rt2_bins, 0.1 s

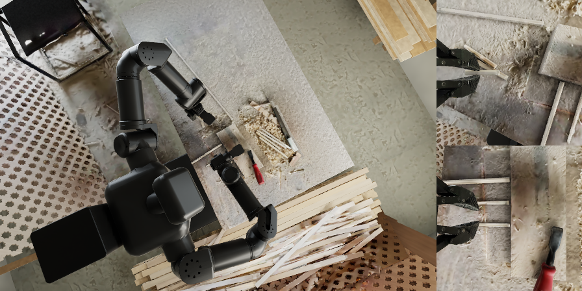R 256 57 47, -1 0 -100, 13 -99 -1, 24. L 252 357 59, 0 1 -100, -91 -41 0, 10. Camera 211 -18 1404, 6 13 -99, 91 -42 0

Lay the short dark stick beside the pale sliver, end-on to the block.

0 128 122 128 128 128 128 189 129 118 128 127 127 136 255
